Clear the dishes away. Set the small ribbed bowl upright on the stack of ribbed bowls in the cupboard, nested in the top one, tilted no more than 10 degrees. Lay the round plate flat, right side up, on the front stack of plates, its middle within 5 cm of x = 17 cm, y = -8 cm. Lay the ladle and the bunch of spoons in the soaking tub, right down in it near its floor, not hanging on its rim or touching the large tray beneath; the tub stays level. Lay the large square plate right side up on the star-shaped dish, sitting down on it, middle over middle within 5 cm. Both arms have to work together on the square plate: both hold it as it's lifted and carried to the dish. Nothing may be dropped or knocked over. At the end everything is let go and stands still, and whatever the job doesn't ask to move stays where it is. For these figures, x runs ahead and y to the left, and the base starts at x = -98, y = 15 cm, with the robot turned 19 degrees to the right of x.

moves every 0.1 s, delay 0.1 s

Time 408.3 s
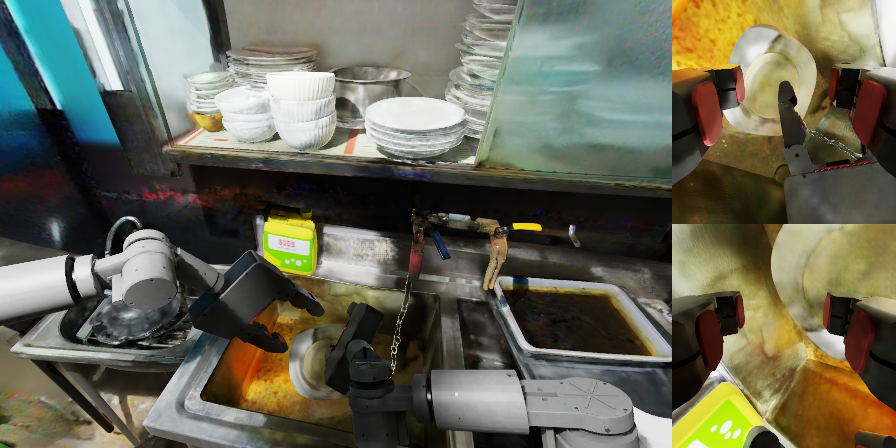C535 R508694390494573568450557435106e579602294 L477674379544584531574446541106e373577304 E500535

R504499502500502500500
R504499502
R503499501501502500500
R504499501
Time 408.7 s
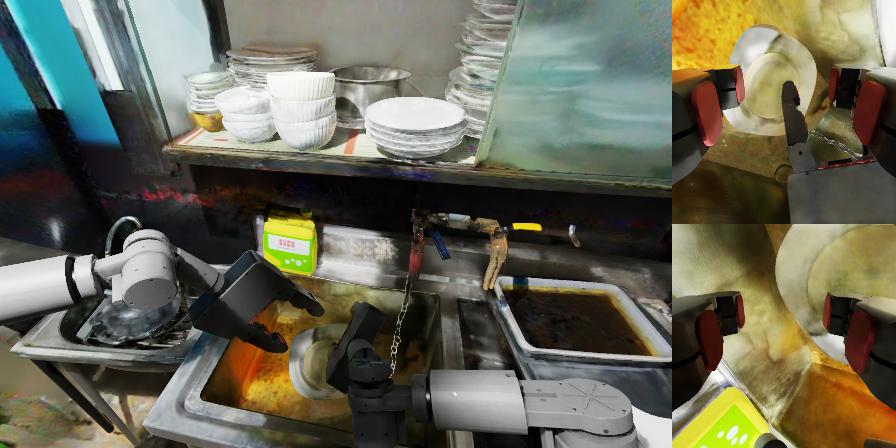C535 R509694391495573568448557436106e579602293 L477674379544584531574446541106e373577304 E500535

R503499502
R503499501500501500500
R503499501
R503499501500502500500
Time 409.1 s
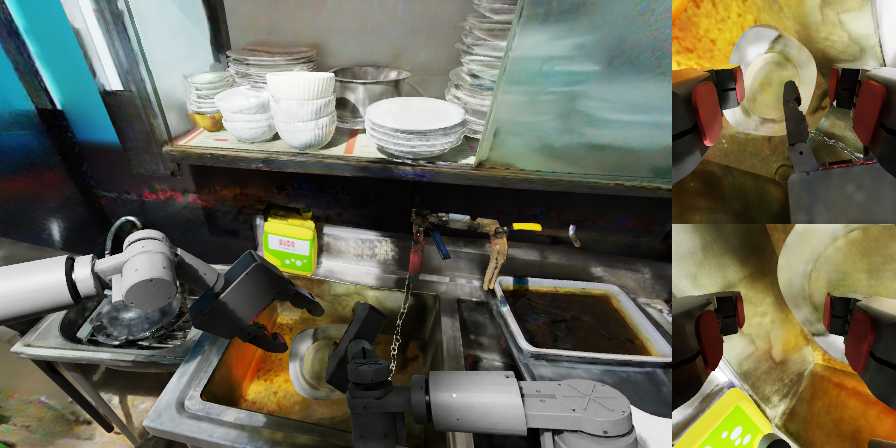C535 R510694391496572569447557437106e578602293 L477674379544584531574446541106e373577304 E500535

R503499501
R502499501
R502500501501501500500
R503500502
